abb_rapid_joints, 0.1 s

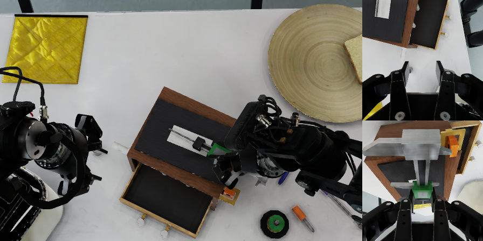R joints 84 -40 -7 100 -85 33 1, 381 -76 192, 28 47 -84, -83 56 4, 28. L joints -116 35 46 -96 -65 8 36, 355 146 229, 6 -28 -96, -96 24 -13, 45. Camera 101 5 1175, 33 -1 -94, -3 -100 0
T_ROB_R: MoveAbsJ [84.2,-40.5,-6.9,99.7,-85.4,33.2,0.7], vmax, fine, tool0;
T_ROB_R: g_MoveTo 28.2;
T_ROB_L: MoveAbsJ [-116.5,34.9,46.0,-96.2,-64.7,7.8,35.6], vmax, fine, tool0;
T_ROB_L: g_MoveTo 45.0;

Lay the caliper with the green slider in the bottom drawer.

T_ROB_R: MoveAbsJ [86.4,-33.2,-5.9,97.1,-84.3,35.7,0.0], vmax, fine, tool0;
T_ROB_R: g_MoveTo 0.5;
T_ROB_L: MoveAbsJ [-117.9,33.7,48.9,-96.3,-66.7,5.9,34.6], vmax, fine, tool0;
T_ROB_L: g_MoveTo 45.7;
